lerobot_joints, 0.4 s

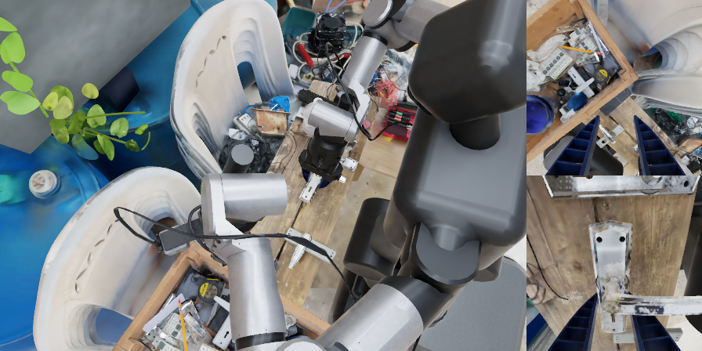R joints -49 -45 83 -109 136 -59 -88, 233 -80 49, 3 15 -99, -99 15 -1, 36. L joints -93 84 -73 -121 90 85 -15, 375 253 382, 25 11 -96, 68 -72 9, 43. Camera 196 433 1295, 14 -36 -92, -94 -35 0
{"right_j1.pos": -48.9, "right_j2.pos": -44.9, "right_j3.pos": 83.2, "right_j4.pos": -108.8, "right_j5.pos": 136.3, "right_j6.pos": -59.1, "right_j7.pos": -88.4, "right_grip.pos": 35, "left_j1.pos": -93.5, "left_j2.pos": 84.0, "left_j3.pos": -72.8, "left_j4.pos": -121.1, "left_j5.pos": 90.3, "left_j6.pos": 84.9, "left_j7.pos": -14.6, "left_grip.pos": 42}

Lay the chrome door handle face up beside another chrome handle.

{"right_j1.pos": -49.1, "right_j2.pos": -45.0, "right_j3.pos": 83.4, "right_j4.pos": -108.3, "right_j5.pos": 135.3, "right_j6.pos": -59.4, "right_j7.pos": -89.3, "right_grip.pos": 0, "left_j1.pos": -93.5, "left_j2.pos": 84.0, "left_j3.pos": -72.8, "left_j4.pos": -121.1, "left_j5.pos": 90.3, "left_j6.pos": 84.9, "left_j7.pos": -14.6, "left_grip.pos": 41}
